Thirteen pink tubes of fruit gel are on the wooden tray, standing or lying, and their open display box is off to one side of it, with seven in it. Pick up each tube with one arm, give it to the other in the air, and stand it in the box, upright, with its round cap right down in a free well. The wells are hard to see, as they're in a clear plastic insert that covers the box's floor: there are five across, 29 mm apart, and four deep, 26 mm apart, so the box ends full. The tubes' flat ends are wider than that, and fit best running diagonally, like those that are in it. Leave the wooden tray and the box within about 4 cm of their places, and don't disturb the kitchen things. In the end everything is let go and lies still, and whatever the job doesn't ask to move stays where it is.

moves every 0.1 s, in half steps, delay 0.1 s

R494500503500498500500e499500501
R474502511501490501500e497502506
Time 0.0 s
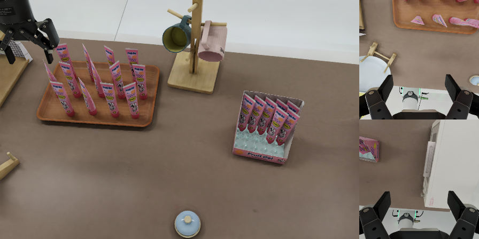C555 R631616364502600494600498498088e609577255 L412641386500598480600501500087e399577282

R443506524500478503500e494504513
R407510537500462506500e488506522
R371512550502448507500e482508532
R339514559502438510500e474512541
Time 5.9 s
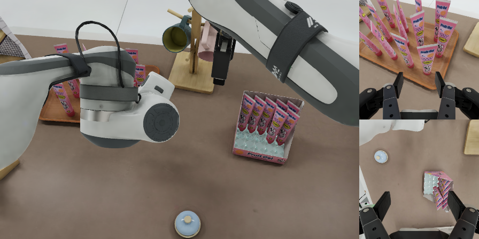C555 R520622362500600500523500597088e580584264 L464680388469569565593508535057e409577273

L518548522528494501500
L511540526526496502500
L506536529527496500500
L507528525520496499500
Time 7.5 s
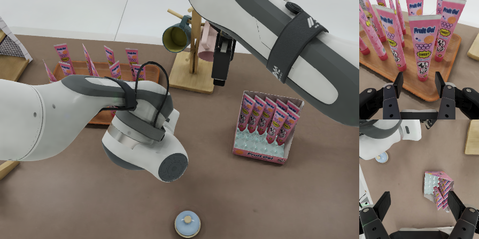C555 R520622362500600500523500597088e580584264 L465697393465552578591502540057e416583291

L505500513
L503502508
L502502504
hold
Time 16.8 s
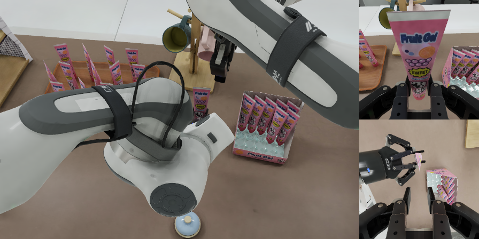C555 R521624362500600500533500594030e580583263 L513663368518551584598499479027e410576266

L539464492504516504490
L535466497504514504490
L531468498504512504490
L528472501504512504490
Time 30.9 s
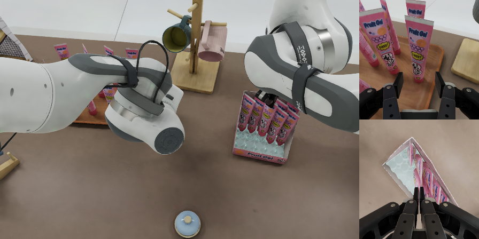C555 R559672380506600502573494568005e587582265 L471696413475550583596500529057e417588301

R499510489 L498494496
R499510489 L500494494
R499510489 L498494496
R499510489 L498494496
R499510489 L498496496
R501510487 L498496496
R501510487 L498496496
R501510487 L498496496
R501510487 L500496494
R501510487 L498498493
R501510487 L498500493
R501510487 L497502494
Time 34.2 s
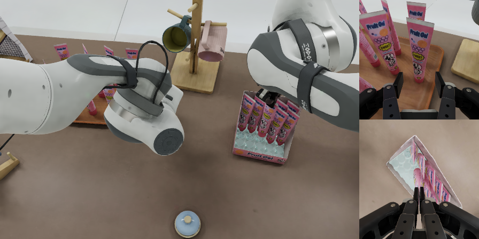C555 R558670378504600501574496567004e588581264 L471695413475550583596500529057e417588300

hold
hold
hold
hold
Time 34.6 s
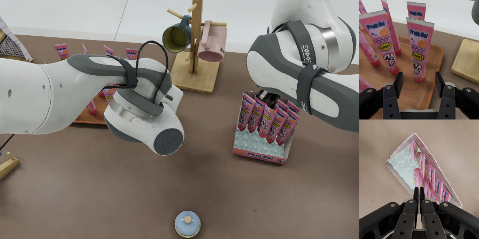C555 R559671378506600501574495567004e588581264 L471695413475550583596500529057e417588300

hold
R500506503 L496508513
R499512504 L491514524
R499516504 L488520535
R499518507 L488526546
R498516509 L491530551
R496512510 L497534554
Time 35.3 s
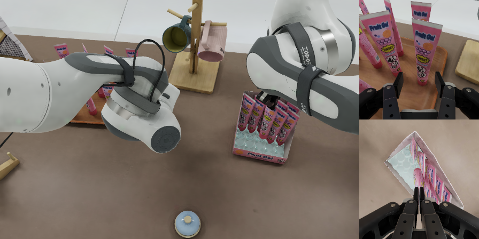C555 R559672378506600501574495567004e588581264 L469696414474550582595500530057e417588301

R496508510 L501532552
R496508510 L505530548
R496508510 L509524541
R498508511 L510520536
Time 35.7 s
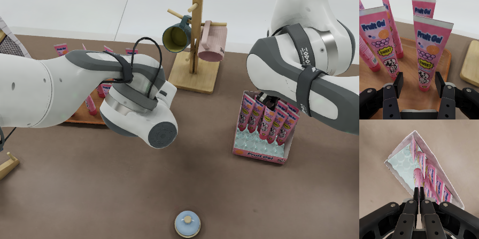C555 R559672378506600501574495567004e588581264 L466699418474551582595500531057e417590304

R496508510 L510516531
R498506509 L510512528
R499508507 L510512525500504500476
R497508506 L510512525500504500476
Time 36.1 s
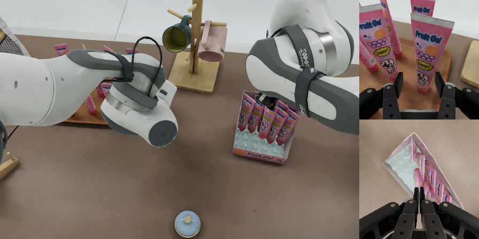C555 R559673378506600502574494567004e588581264 L467699420474551582595500531056e417591305

R499506504 L508512524501504501460
R499506504 L505512521501502501462
R499504501 L506512514500502500467
R499504501 L503508506500500500473
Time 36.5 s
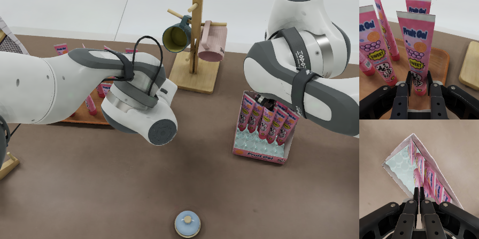C555 R559674379507600502574494567004e587582264 L467700422475550583596500529026e417592306

R499506501 L501508499499500501473
R499506501 L500508494497500500473
R500508500 L500508494
R499508499 L500508494
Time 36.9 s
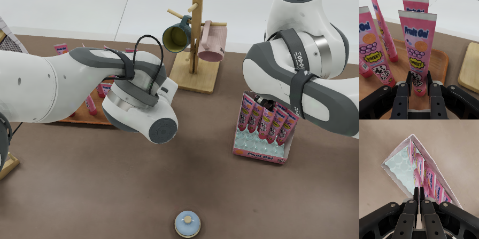C555 R559675379507600502574493567004e586582265 L468700423475550583596500529026e417592307

R499510499 L500508494
R499512499 L500508494
R499516499 L500508494
R499520499 L500508494
R499522499 L500508494
R499518499 L500508494
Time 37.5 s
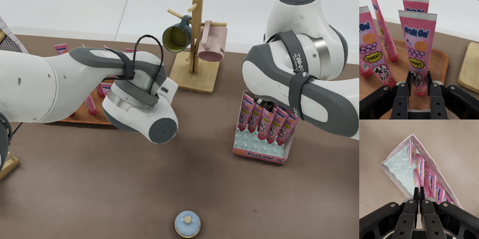C555 R559676379507600503573493567004e586582265 L468700423475550583596500529026e417592307

R499510499 L500508494
R499504499500502506495 L500508494
R497502497500502506495 L500508494
L500508494
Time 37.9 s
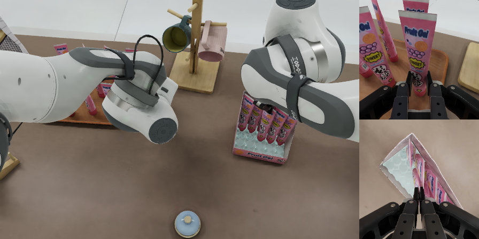C555 R559678379508600503574493567004e586582265 L468700423475550583596500529026e417592307

R498500496 L500508494
R498498496 L500508494
R498498496 L500508494
R498498496 L500508494
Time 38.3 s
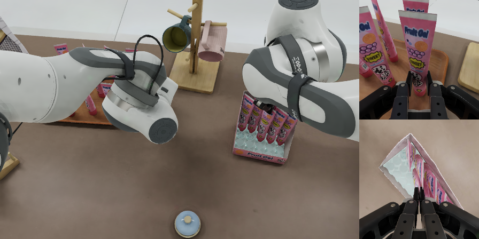C555 R559678379506600503574494566004e586582265 L468700423475550583596500529026e417592307

R498498496 L500508494
R498498496 L500508494
R498498496 L500508494
R498498496 L500508494
R498498496 L500508494
L500508494
L500508494
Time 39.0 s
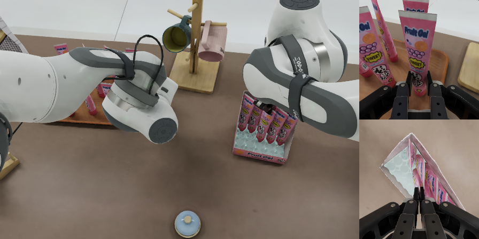C555 R559678379506600503575494566004e586582265 L468700423475550583596500529026e417592307

L500508494
L500508494
L500508494
R500498500500498500514 L500500494
R500498500500500500507 L500492494
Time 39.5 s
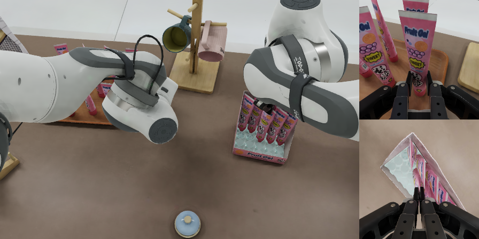C555 R559678379505600503574494567004e586582265 L468700423475550583596500529026e417592307

R500498500500500500507 L504468487497502500490
L506442481497506500490
R501498501 L518422462497512500490
R501494501 L527402446499516501490
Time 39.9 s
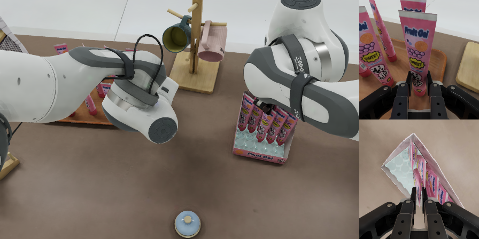C555 R558678379505600503574495567012e587582265 L469699423477551583596499527026e417592306

R501492501 L524398435500516503490
R500484500 L527404419500516506490
R500478500 L530414411500516506490
R500472500 L535424405500518506490
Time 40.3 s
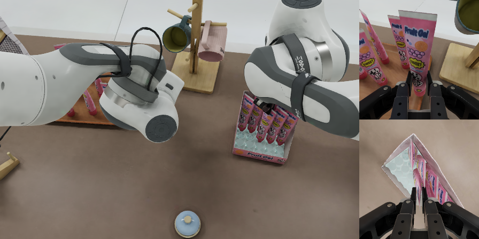C555 R558677379504600503574495567012e587582265 L477690418486551585598498518026e416588300

R503476500 L519438423500512506490
R501466499 L519440423500512506490
R501458501 L523438421502512507490
R500448500 L534434415502516507490
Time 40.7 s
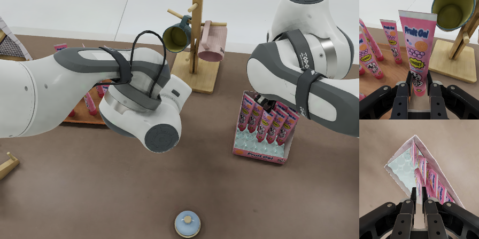C555 R558674378503600503574496567012e588581264 L484685409493552585599498510026e415584294

R503456503 L522440428503512506490
R497446500498502496518 L523438424503512506490
R491436498498504493518 L523438421503512506490
R484424494498504493518 L530434414503514506490
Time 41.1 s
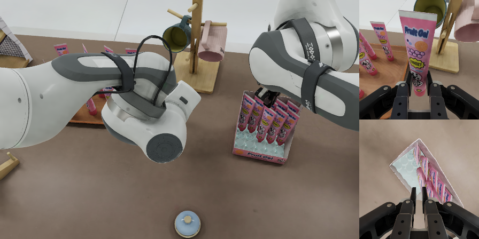C555 R557668378501600502574497567018e590580263 L492680401500552586600498502026e415582288

R487438496498504493505 L516440428503510506490
R481434494500506494500 L519438425504512504490
R478432491501508493500 L522438422506514505490
R470422486501508493500 L530436416506516505490
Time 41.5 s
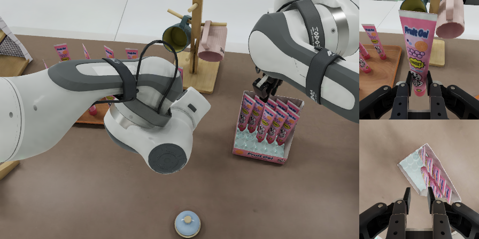C555 R553659376500600502573499568030e590580262 L499676393506552585600497494026e414580283

R477438490500508492500 L515444430505510507490
R477434490500508492500 L516442428506510505490
R478432491500510492500 L519442425506512505490
R471424490500510492500 L529438418506514505490
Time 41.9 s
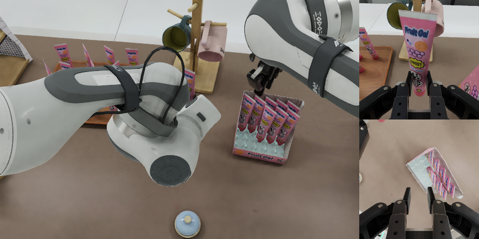C555 R548649374499600501573500568030e590580261 L507671385513551585599498487026e413579278

R477438493501510493500 L514446431506510505490
R474436493501508493500 L515442430506512505490
R470434492501510493500 L518442427506512505490
R464426489500510492500 L526438418506516505490
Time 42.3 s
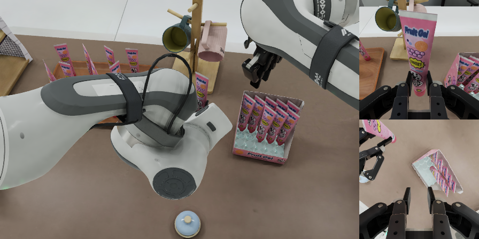C555 R543640372499600501573500568030e590580260 L514667377519550584598498479026e413578274

R470442494500510492500 L512446433506510505490
R460446493501510493500 L507442439507512504490
R450450493500510494500 L504440445507514504490
R444456493498510493500 L502442448507514504490
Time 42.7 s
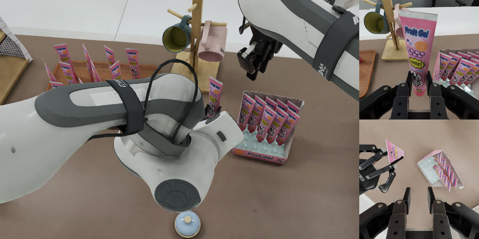C555 R539629368498600501574500568030e589580260 L521662369526549583596498471026e412577271

R436468490498510493500 L492446458509510505490
R434482492498512493500 L481452467509506505490
R439496493498512493500 L476460473507504504490
R446502494498510493500 L475466477507504504490
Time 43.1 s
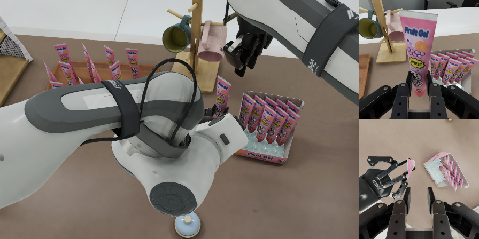C555 R531624365498600500574501567030e586581261 L524658366531548582594498465026e411577268

R455502497498510493500 L472468480507502504490
R467502500500510494500 L472468483506502505490
R472502501500510494500 L471470484507502504490
R475502501500510494500 L470470486507500504490
